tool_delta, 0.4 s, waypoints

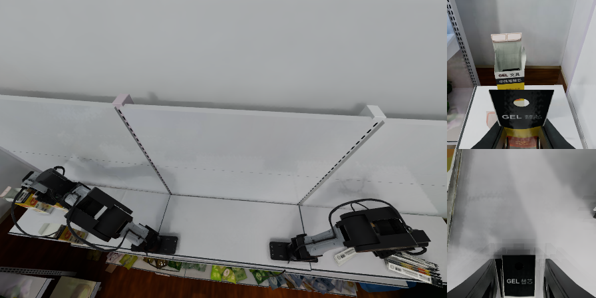R 648 857 137, 26 96 10, 33 1 -94, 38. L -752 647 297, -95 28 11, 12 0 99, 24. Camera 882, 0 78 62, 100 0 0

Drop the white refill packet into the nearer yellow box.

R498499501500500499501 L501500500500500500522
